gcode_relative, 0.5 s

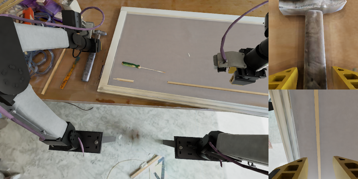R 251 -330 127, -1 1 -100, 100 -10 -1, 32. L 454 250 25, 57 -4 -82, -7 -100 0, 43. Camera 27 -8 545, 35 6 -93, 5 -100 -4

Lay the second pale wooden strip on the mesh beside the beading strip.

T1 G91 G1 X0.0 Y0.0 Z0.0 A0.0 B0.0 C0.0 S31.7
T2 G91 G1 X-4.3 Y3.4 Z30.7 A-0.1 B0.2 C-0.4 S43.6
